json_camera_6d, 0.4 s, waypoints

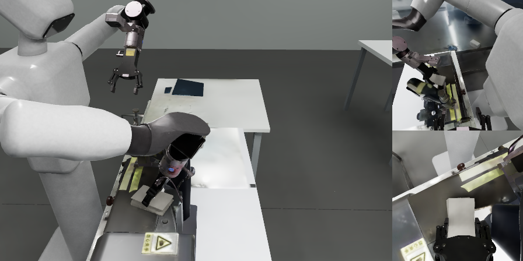R -124 185 843, -39 64 66, 46 -49 74, 61. L -227 -132 922, -14 97 -20, -98 -10 17, 70. Camera 790, 0 -84 -54
{"right": {"position": [-0.124, 0.185, 0.843], "rotation": [-0.795, -0.597, 0.103, 0.462, -0.486, 0.742], "gripper": 0.061}, "left": {"position": [-0.227, -0.132, 0.922], "rotation": [-0.142, -0.220, -0.965, -0.980, -0.104, 0.168], "gripper": 0.070}}

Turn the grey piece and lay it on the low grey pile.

{"right": {"position": [-0.123, 0.193, 0.846], "rotation": [-0.796, -0.595, 0.109, 0.461, -0.481, 0.746], "gripper": 0.055}, "left": {"position": [-0.227, -0.132, 0.922], "rotation": [-0.142, -0.219, -0.965, -0.980, -0.105, 0.168], "gripper": 0.071}}
